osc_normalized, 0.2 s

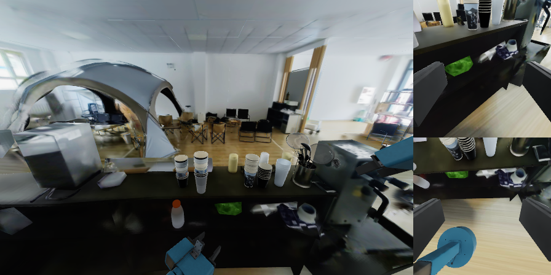R 404 -536 411, 55 11 -83, 2 -99 -12, 72. L 391 -19 86, 73 -63 -26, -65 -76 0, 72. Base. Head 0 21. Camera 47 -1 662, 93 -1 -36, -1 -100 1

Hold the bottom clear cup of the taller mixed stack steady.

[0.000, 0.000, 0.000, 0.000, 0.000, 0.000, -1.00, 0.000, 0.000, 0.000, 0.000, 0.000, 0.000, -1.00, 0.058, 0.013, 0.008, 0.000, 0.000]
